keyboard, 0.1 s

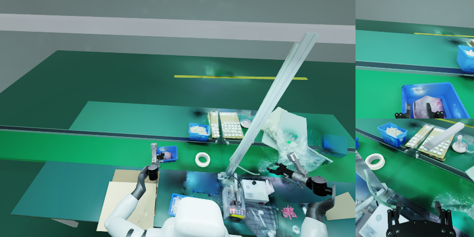R 635 970 473, -36 61 71, 90 1 44, 71. L -137 1107 645, 3 52 85, 100 -8 1, 36. Camera 1248, 1 73 68, 100 -1 0

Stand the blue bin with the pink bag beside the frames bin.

L> a10 f8 s5 k1 q1
